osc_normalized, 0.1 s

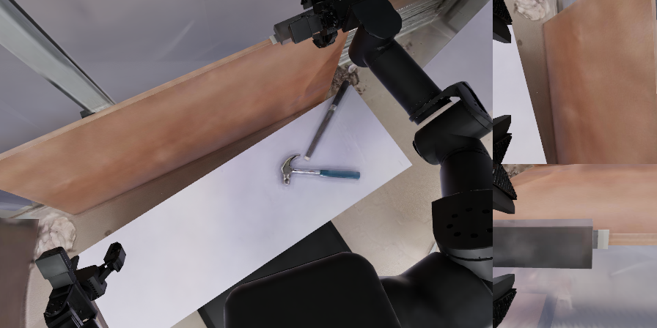R 611 -476 253, 50 -7 -86, 86 -11 51, 73. L 377 337 260, 56 -14 -81, -24 -97 0, 82. Camera 197 6 1148, 17 -11 -98, -54 -84 0

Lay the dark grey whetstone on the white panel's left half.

[0.001, 0.001, -0.009, 0.000, 0.000, 0.000, -0.74, 0.000, 0.000, 0.000, 0.000, 0.000, 0.000, -1.00]
